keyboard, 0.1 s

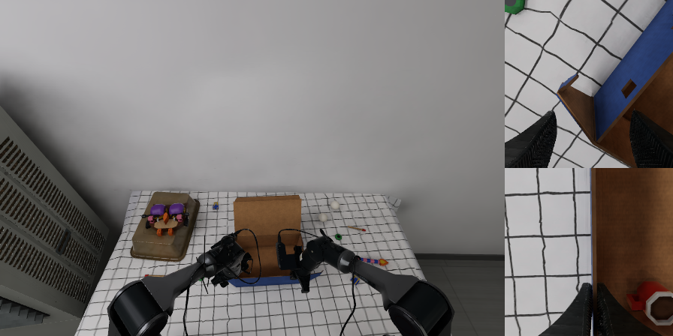R 144 849 289, -22 97 -1, -5 0 100, 3. L -67 840 288, -4 100 6, 78 -1 62, 54. Camera 936, 0 73 69, 100 0 0

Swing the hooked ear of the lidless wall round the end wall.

R> x3 L> d1 w2 e3 x13
